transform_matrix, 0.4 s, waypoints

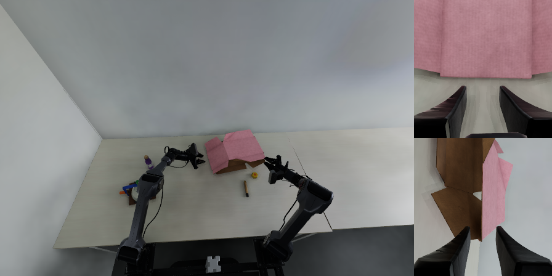R 444 -392 121, 80 52 -32, 32 7 94, 30. L 525 4 37, 19 -79 -58, -98 -22 -2, 40. Camera -76 10 987, 64 -4 -77, -4 -100 2
right matrix: -0.510 0.324 0.797 0.444 0.853 0.075 0.516 -0.392 0.108 0.943 -0.315 0.121; gripper: 0.030
left matrix: 0.113 -0.976 0.186 0.525 -0.569 -0.216 -0.793 0.004 0.815 -0.016 -0.580 0.037; gripper: 0.040

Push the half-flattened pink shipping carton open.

right matrix: -0.513 0.314 0.799 0.443 0.853 0.086 0.514 -0.392 0.093 0.945 -0.312 0.121; gripper: 0.031
left matrix: 0.108 -0.979 0.171 0.526 -0.561 -0.202 -0.803 -0.001 0.821 -0.009 -0.571 0.040
